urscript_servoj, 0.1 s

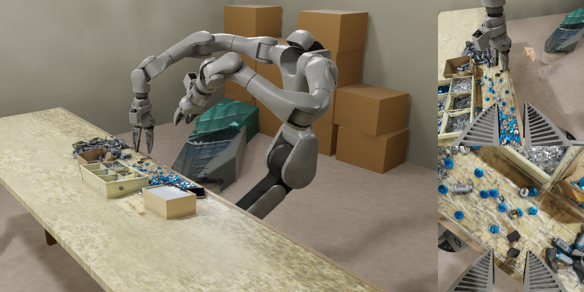R joints 17 -36 -121 -67 50 -55 53, 601 -294 54, 3 1 -100, 82 -57 2, 51. L joints 25 55 41 -118 -41 60 -59, 499 6 264, 13 -71 -69, -99 -14 -4, 39. Camera 961 1686 797, -32 -88 -34, -94 34 0
servoj([0.3023, -0.6256, -2.1122, -1.1766, 0.8789, -0.9632, 0.9263]) # right
rq_move(147) # right
servoj([0.4307, 0.9599, 0.7144, -2.0597, -0.7170, 1.0533, -1.0330]) # left
rq_move(173) # left

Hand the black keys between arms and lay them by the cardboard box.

servoj([0.2938, -0.6106, -2.1201, -1.1543, 0.8666, -0.9515, 0.9409]) # right
rq_move(149) # right
servoj([0.4126, 0.9463, 0.7285, -2.0457, -0.7082, 1.0483, -1.0407]) # left
rq_move(169) # left
